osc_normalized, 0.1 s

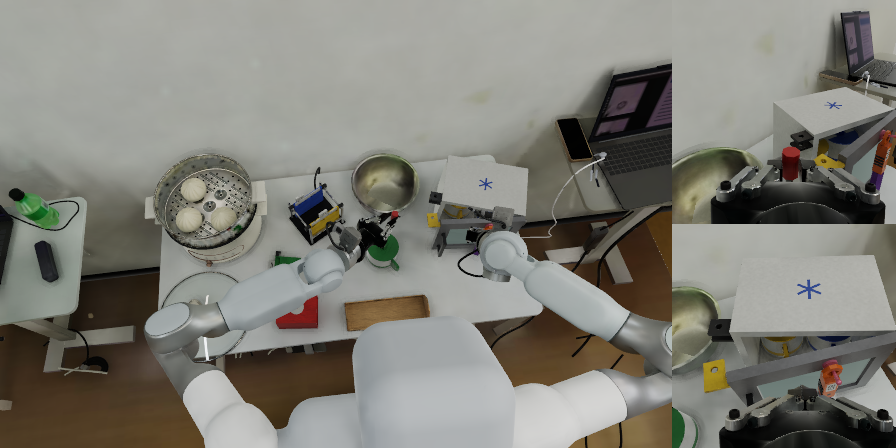R 496 -366 258, 54 -18 -82, -33 -94 -1, 0. L 561 -140 280, 60 -70 -38, -76 -65 0, 18. Camera 14 57 1409, 43 -3 -90, -11 -99 -2

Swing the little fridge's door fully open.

[0.000, 0.000, 0.000, 0.000, 0.000, 0.000, 1.00, -0.080, 0.134, 0.002, 0.010, 0.007, 0.022, 1.00]
